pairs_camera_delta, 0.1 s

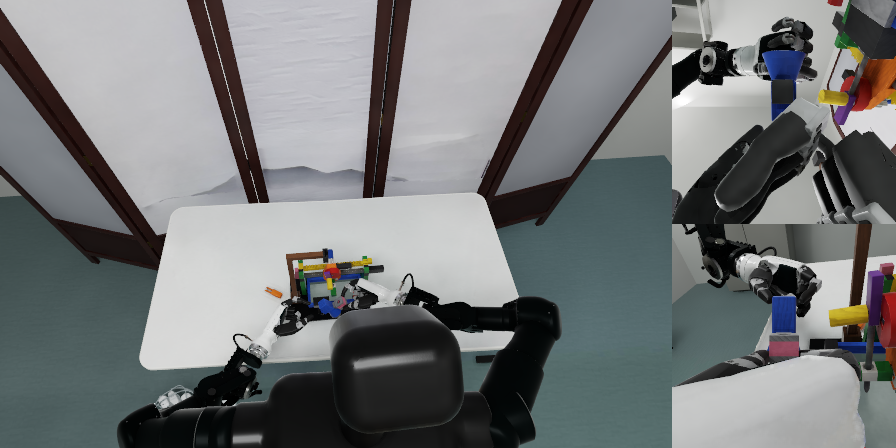R 19 223 1123, -89 45 12, -25 -69 68, 23, tips -18 140 185, -14 179 189, -25 143 149, -46 148 144, -68 151 138. L -73 240 1108, 91 -40 -12, -23 -71 67, 34, tips 44 115 189, 44 187 194, 49 130 149, 69 134 140, 89 138 129. Camera 1182, -1 -57 -82

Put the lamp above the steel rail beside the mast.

R: position x=+1 y=-10 z=-9 rotation rx=+0.4 ry=-1.2 rz=+1.9 grip=-23 | L: position x=-16 y=+6 z=+7 rotation rx=+0.2 ry=-2.5 rz=+3.6 grip=+7 thumb thumb_x=+0 thumb_y=+0 thumb_z=+0 index index_x=+0 index_y=-1 index_z=+0 middle middle_x=+0 middle_y=+0 middle_z=+0
